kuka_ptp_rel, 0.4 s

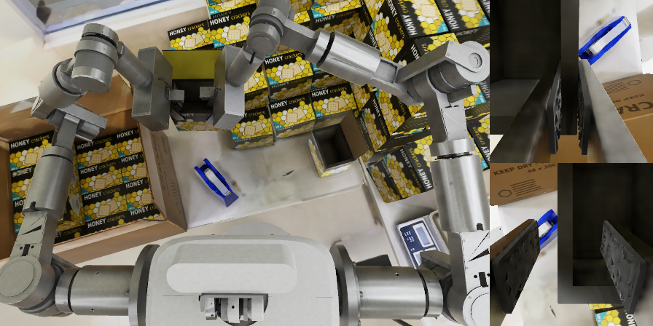R joints 14 98 13 -63 104 82 -17, 429 92 409, 1 43 -90, 100 1 1, 40. L joints -165 -84 140 -107 -84 120 -4, 425 179 405, 0 -20 -98, -100 -1 0, 7. Camera 52 -37 1179, 29 5 -95, 0 -100 -5

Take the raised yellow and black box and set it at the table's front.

R: PTP_REL {A1 -0.31, A2 0.00, A3 -0.10, A4 0.26, A5 -0.08, A6 0.25, A7 -0.28}
R: GRIP(31.9)
L: GRIP(0.0)
